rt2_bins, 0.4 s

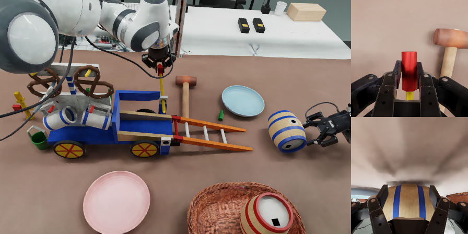R 409 -469 33, 2 74 -67, -100 3 0, 74. L 689 113 135, 29 -11 -95, 0 -99 11, 23. Camera -107 182 745, 65 -14 -75, -9 -99 10

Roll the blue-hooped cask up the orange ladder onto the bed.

0 128 128 128 128 128 128 35 155 128 131 120 125 129 255
